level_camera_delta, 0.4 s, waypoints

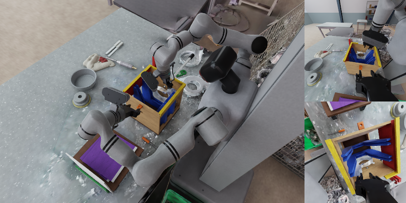R 78 846 676, 14 95 29, -58 -16 80, 33. L -85 788 489, 32 70 64, 90 0 -44, 44. Camera 1090, 0 83 56, 100 0 0

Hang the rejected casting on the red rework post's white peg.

R496530501499500498501 L500500500500500500501
